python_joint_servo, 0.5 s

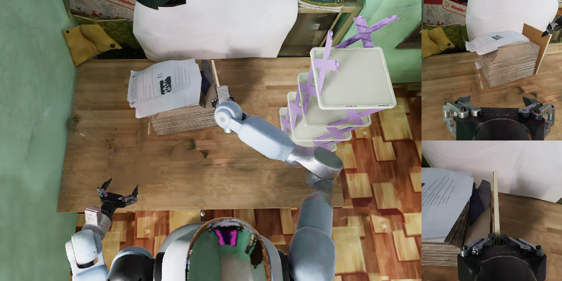R joints 1 68 -45 78 98 -34 57, 683 -42 285, 64 3 -77, 17 -98 10, 9. L joints 111 -78 -72 -135 -18 33 40, 301 336 340, 79 -21 -58, -25 -97 1, 103. Camera 63 30 1455, 34 -2 -94, -2 -100 1
right.servo_j([0.017, 1.188, -0.778, 1.368, 1.711, -0.601, 1.001])
right.gripper.move(0.009)
left.servo_j([1.929, -1.361, -1.257, -2.356, -0.313, 0.584, 0.689])
left.gripper.move(0.103)

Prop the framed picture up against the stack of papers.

right.servo_j([0.020, 1.187, -0.780, 1.363, 1.705, -0.595, 1.007])
right.gripper.move(0.000)
